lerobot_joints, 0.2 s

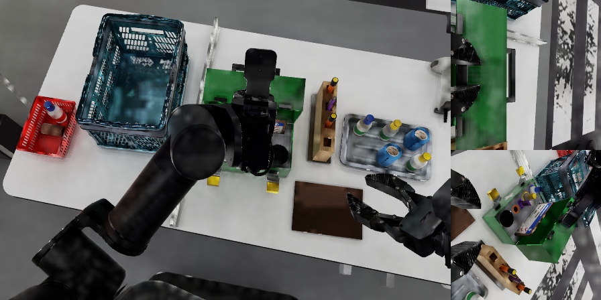R joints 37 -48 -19 -136 -28 36 34, 345 -232 222, 51 60 -62, 76 -65 0, 44. L joints -24 1 -32 -102 64 55 75, 520 -2 211, 68 2 -73, 3 -100 0, 26. Camera 149 3 913, 33 5 -94, 15 -99 0
{"right_j1.pos": 36.7, "right_j2.pos": -48.4, "right_j3.pos": -19.1, "right_j4.pos": -136.3, "right_j5.pos": -28.3, "right_j6.pos": 35.7, "right_j7.pos": 33.8, "right_grip.pos": 44, "left_j1.pos": -24.2, "left_j2.pos": 0.5, "left_j3.pos": -31.9, "left_j4.pos": -102.0, "left_j5.pos": 63.7, "left_j6.pos": 54.7, "left_j7.pos": 74.6, "left_grip.pos": 26}

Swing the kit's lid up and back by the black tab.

{"right_j1.pos": 36.7, "right_j2.pos": -48.4, "right_j3.pos": -19.1, "right_j4.pos": -136.3, "right_j5.pos": -28.3, "right_j6.pos": 35.7, "right_j7.pos": 33.8, "right_grip.pos": 45, "left_j1.pos": -34.1, "left_j2.pos": 0.5, "left_j3.pos": -31.9, "left_j4.pos": -89.0, "left_j5.pos": 69.3, "left_j6.pos": 54.1, "left_j7.pos": 72.7, "left_grip.pos": 23}
